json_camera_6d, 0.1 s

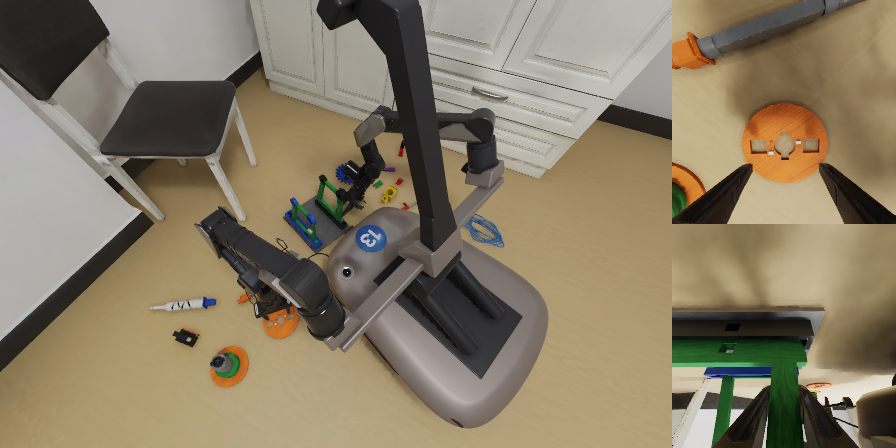R 15 -46 1175, -60 76 26, 65 65 -40, 24. L -201 314 979, 6 66 75, 94 -29 18, 66. Camera 1061, 0 -53 -85
{"right": {"position": [0.015, -0.046, 1.175], "rotation": [0.472, 0.069, 0.879, 0.649, 0.647, -0.399], "gripper": 0.024}, "left": {"position": [-0.201, 0.314, 0.979], "rotation": [-0.335, -0.692, 0.639, 0.940, -0.288, 0.182], "gripper": 0.066}}

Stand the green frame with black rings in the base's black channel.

{"right": {"position": [0.016, -0.043, 1.175], "rotation": [0.476, 0.076, 0.876, 0.650, 0.640, -0.409], "gripper": 0.001}, "left": {"position": [-0.201, 0.314, 0.979], "rotation": [-0.334, -0.692, 0.640, 0.941, -0.288, 0.180], "gripper": 0.066}}
